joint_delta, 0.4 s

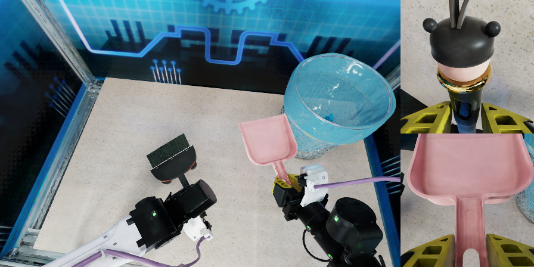R joints 13 62 45 -11 -12 1, 340 -190 224, 79 40 -47, 40 -91 -11, 24. L joints -49 96 72 -42 -17 95, 292 46 125, 46 -9 -88, -54 76 -37, 23. Camera 174 -8 763, 45 7 -89, 13 -99 -1

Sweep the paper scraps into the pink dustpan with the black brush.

R471501408554450439476 L491517458517540589477
